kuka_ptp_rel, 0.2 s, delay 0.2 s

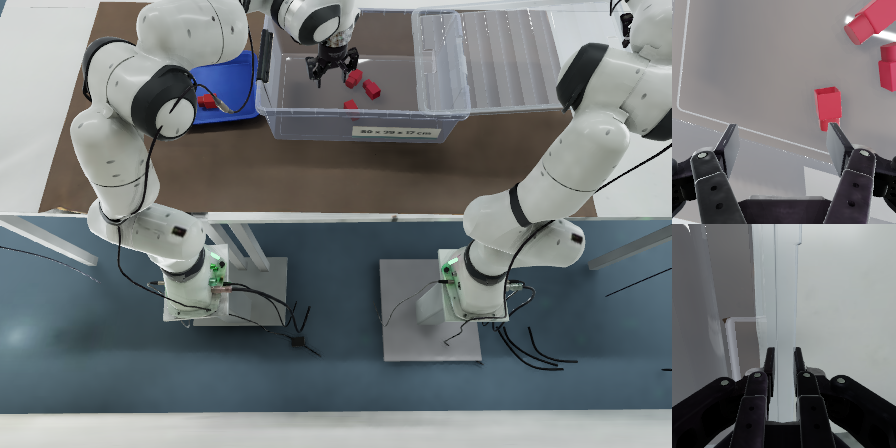R joints -20 17 -16 -87 0 107 -35, 549 -793 239, -1 -9 -100, 0 -100 9, 18. L joints -21 16 -27 -101 9 115 -64, 479 16 145, 0 2 -100, 30 -95 -2, 70. Camera -306 4 1070, 36 -1 -93, 1 -100 1

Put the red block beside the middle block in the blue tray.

R: GRIP(0.0)
L: PTP_REL {A1 -1.42, A2 3.12, A3 1.00, A4 -0.24, A5 1.43, A6 3.17, A7 -1.74}
L: GRIP(70.5)
